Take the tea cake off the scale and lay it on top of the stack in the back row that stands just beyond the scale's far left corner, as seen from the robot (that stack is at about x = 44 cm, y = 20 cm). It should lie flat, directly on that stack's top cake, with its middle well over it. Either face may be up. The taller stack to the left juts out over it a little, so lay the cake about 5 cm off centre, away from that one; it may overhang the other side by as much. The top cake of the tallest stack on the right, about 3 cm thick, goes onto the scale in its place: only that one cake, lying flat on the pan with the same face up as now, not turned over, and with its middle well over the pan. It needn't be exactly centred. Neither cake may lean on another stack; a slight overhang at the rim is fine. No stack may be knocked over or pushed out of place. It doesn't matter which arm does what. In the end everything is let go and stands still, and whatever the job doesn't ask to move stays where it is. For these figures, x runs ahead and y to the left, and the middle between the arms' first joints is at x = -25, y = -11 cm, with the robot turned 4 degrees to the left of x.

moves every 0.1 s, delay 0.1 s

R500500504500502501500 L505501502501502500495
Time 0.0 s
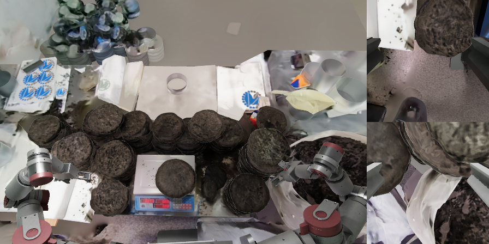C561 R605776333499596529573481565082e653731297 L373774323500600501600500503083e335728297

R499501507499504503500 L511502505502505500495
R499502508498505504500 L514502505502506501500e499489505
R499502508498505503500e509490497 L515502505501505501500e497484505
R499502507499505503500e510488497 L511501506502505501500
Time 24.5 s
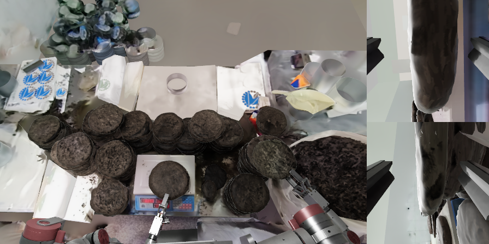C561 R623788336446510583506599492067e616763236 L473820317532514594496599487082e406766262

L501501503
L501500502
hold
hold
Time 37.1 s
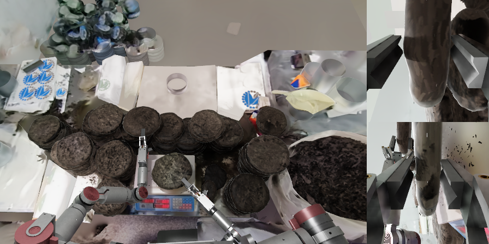C561 R493808332435521573514598485028e580758220 L438803402494515599501599485050e395749301

R494500501 L499500503499499500490
R494500500 L499500504
R495500500 L499499504
R496500500 L500499503
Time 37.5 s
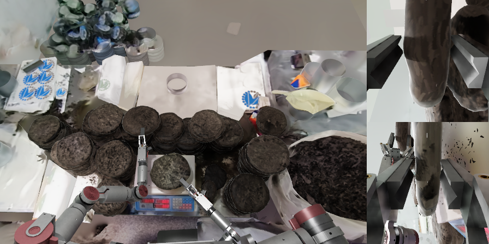C561 R491809332435521573515598485028e579758221 L437803403493516598501599484050e396749301

R496500501 L499500502
R496500500 L499500502
R496499500500499500490 L499500503
R496499500 L499500502
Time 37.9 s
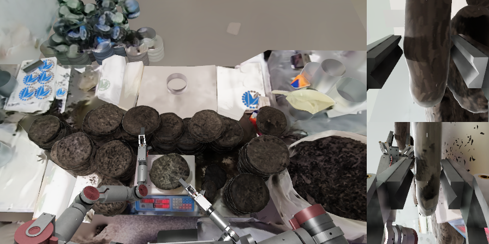C561 R490810332434521572514598484028e578758221 L437803404493516598501599484050e396749301

R497500501 L500500502
R497500500 L500500502
R497499500 L499499502
R497499501 L500499502
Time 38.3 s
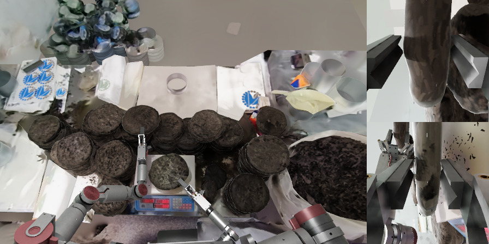C561 R489810332434521572515598484028e577759222 L437804405493516598501599484050e396749301

R497500501 L500500502
R496500500 L499500502500499500490
R496499500 L499500502
R496499500
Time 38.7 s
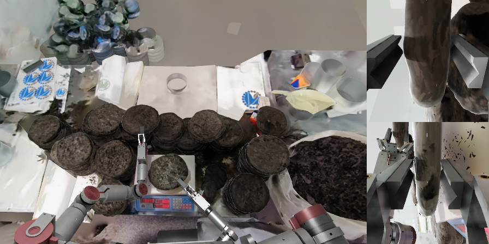C561 R488811332434521572515598484028e576758222 L436803406492516598501599484050e396749301

R497499500 L500500502
R498499500
hold
R499498501
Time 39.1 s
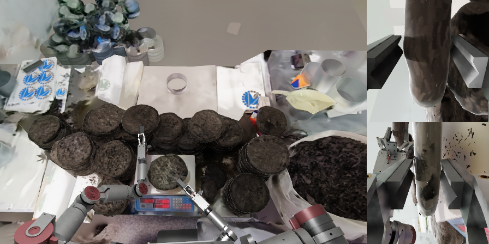C561 R487811332434521572515598485028e576758223 L436804406492516598501599484050e397749301

R499498500
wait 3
L500501500
hold
L500502500
L500503499
L500504499
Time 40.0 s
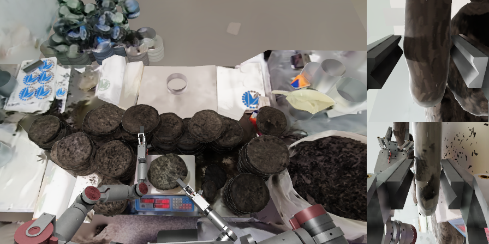C561 R487810332434521572515598485028e576758223 L436804406492516598501599484050e397749301

L500504500
L500503500
L500503499
L500503499
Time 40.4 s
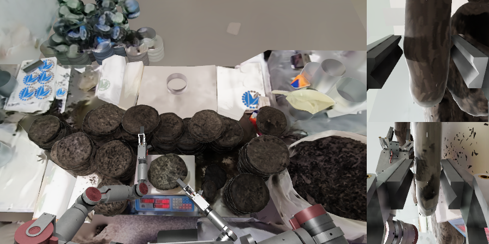C561 R487810332434521572515598485028e576758223 L436805406492516598501599484050e398749300

L500502500
L500502500
L500503500
L500503499
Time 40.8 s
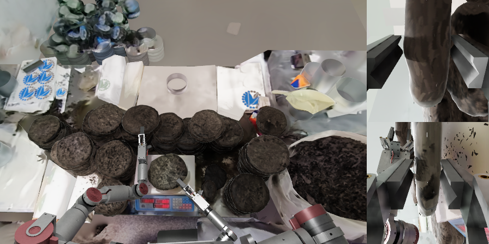C561 R487810332434521572515598485028e576758223 L436806406492516598501599484050e398750300

L500503499
L500503500
L500503500
L500503499
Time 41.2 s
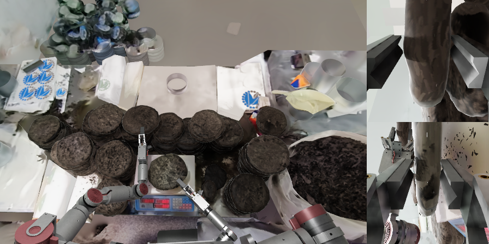C561 R487810332434521572515598485028e576758223 L436807406492516598501599484050e399750299

L500503499
L500503500
L500502500
L500502499
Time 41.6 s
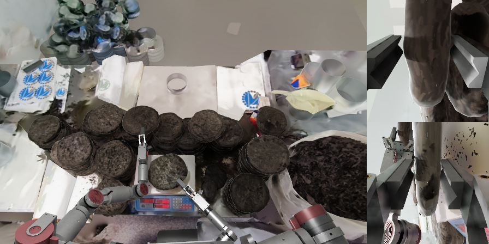C561 R487810332434521572515598485028e576758223 L436808406492516598501599484050e400751298

L499503500
L500503500
L500503499
L500504499
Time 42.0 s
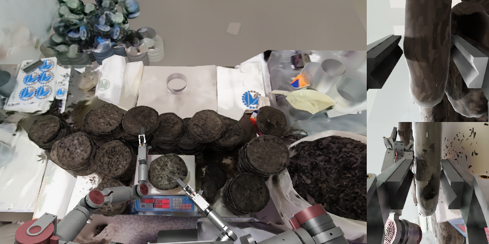C561 R487810332434521572515598485028e576758223 L436808406492516598501599484050e401751298

L500504500
L500500500
L500500500
hold
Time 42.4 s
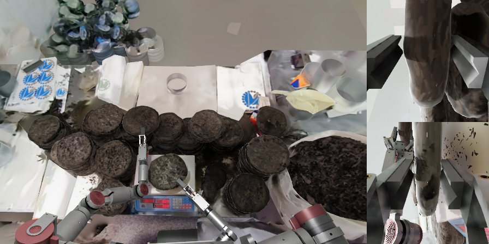C561 R487810332434521572515598485028e576758223 L437808406492516598501599484050e401751297

hold
hold
R500503500 L500502503499500500514
R500506500 L500503505498500499513
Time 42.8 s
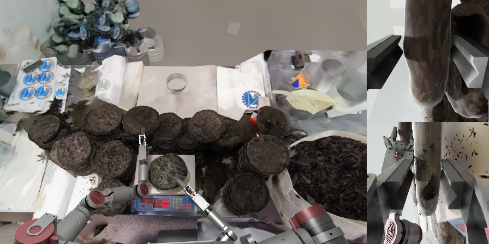C561 R487811332434521572515598485028e576758223 L437808407493516598501599484051e401751298

R499505502497499498514 L500509505493500499519
R498504504496499496513 L499513504490500500510
R498502503498500496511 L498510504492499499506
R498506502496500496509 L499511501492500499505
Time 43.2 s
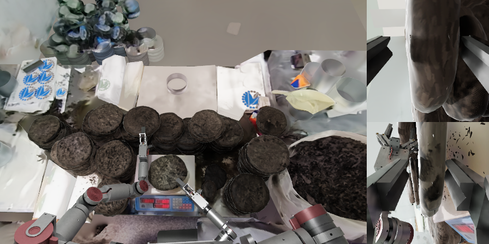C561 R486812332434525571518597482039e576759223 L437812408493526596502597474070e399749301

R498508503494500495507 L500514499491500499505
R499509503495500495505 L499512500493499499500
R499506502496500496500 L500504495496500499505
R500505501497500497500 L501498489499500500505
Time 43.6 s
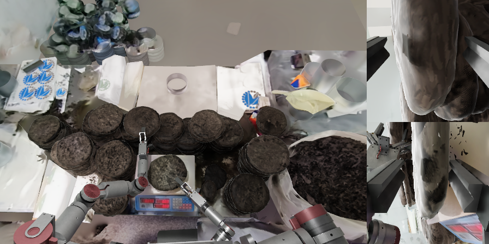C561 R485815333436535569524594474047e577760225 L437816407493536593503593464075e396747303

R500505501498500498500 L498496487
R500505501498500498500 L501497485
R500505501498500497500 L500497486
R500505501498500497500 L500497486
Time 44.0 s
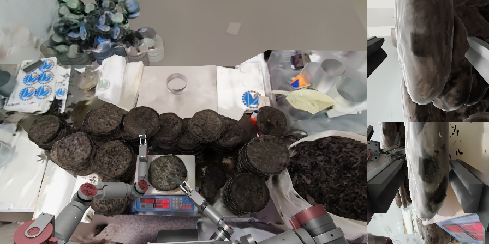C561 R485817334437539568526592471047e577761226 L438814403493535593503594465078e393747304

R504503497498500499507 L499496489499500499505
R508501492499500500507 L498495492499500499505
R510502489500500499505 L497494493
R511503488 L498494493498500500500
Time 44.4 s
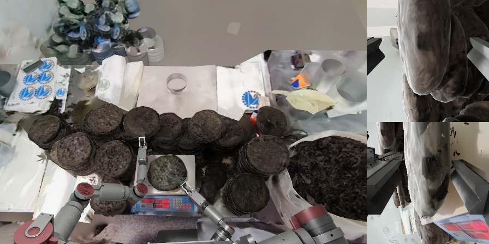C561 R486816332438540567527592471053e580761225 L437811398493536593503593464082e390746304

R511502488 L498494493
R511503488 L497493493
R511503488 L497494493
R507504492 L498498496
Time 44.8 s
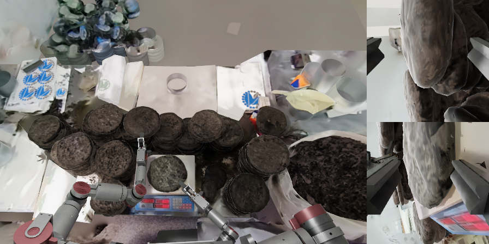C561 R490816328438540567527592471053e584760221 L437808395493537592503593463082e387745305

R517489492499498500512 L497490488497500500500
R528472490500496500512 L496479478496500500500
R535470488501494497517 L493474476496500499500
R535472488500495497511e580509532 L493475477496500499500
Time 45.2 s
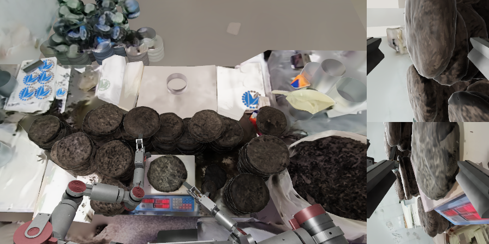C561 R498807325435540565527592471065e600762223 L436802389493541591503591460082e382744307

R535469489500495498516e577502537 L493475477496499500500
R537469491503494497510 L494475476497499500500
R522484495501497499507 L497487486
R509501499e514498509 L499498496
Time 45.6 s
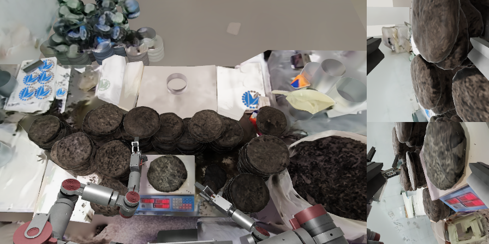C561 R510794321431539561529592474081e626763234 L434791380493544589504590456082e378742308

R502502500e505500507
R502501501
R502502501 L500502500
R502502501
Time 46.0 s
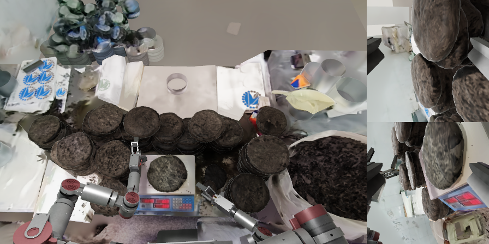C561 R511794320431540560530592474081e628763236 L434791379493545589504590456082e378742308

hold
hold
hold
hold
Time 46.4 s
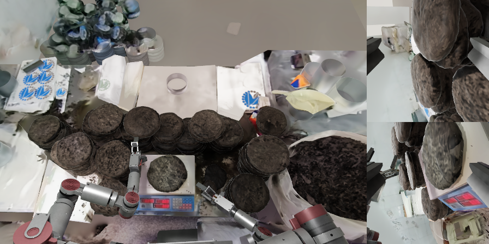C561 R511794320431540560530592474081e629763236 L434791379493545589504589456082e378742308

hold
hold
hold
hold
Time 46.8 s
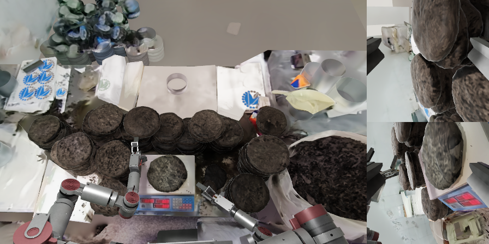C561 R511794320431540560530592474081e629763236 L434791379493545589504589456082e378742308

hold
hold
hold
hold
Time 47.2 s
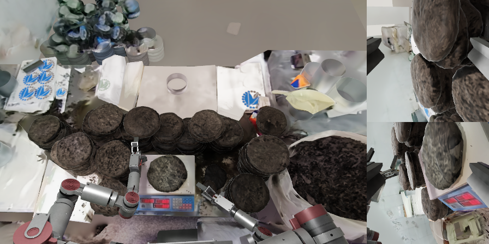C561 R511794320431540560530592474081e629763236 L434791379493545589504589455082e378742308

done
